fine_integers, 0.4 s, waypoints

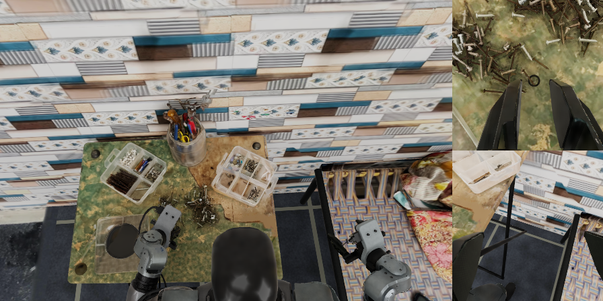R 177 -276 191, 74 34 -57, 39 -92 -4, 82. L 233 188 40, 47 -31 -82, -54 -84 1, 23. Camera -38 52 1095, 45 -2 -89, -3 -100 1
17685,-27572,19116,-25620,-4939,-13188,8180,23304,18769,4027,27286,-7898,8398,2292

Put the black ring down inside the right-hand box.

17680,-27575,19112,-25624,-4939,-13185,8180,23255,18560,525,28012,-8056,7034,2208
